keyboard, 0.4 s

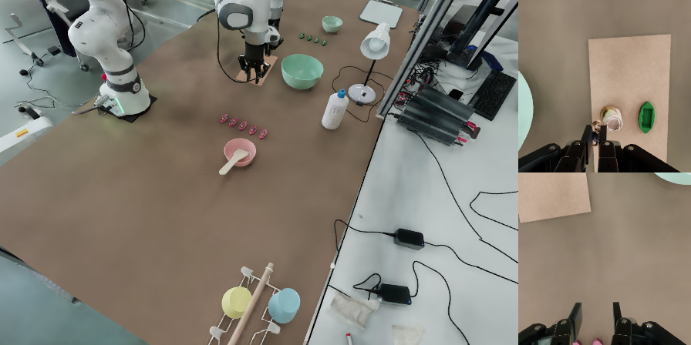R 22 751 999, 0 100 0, 90 0 -43, 37. L 92 778 1243, 0 100 0, -93 0 37, 11. Camera 883, 5 82 57, 100 -6 0

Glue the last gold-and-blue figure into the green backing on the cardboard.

R> x1 L> a8 f23 w5 x11
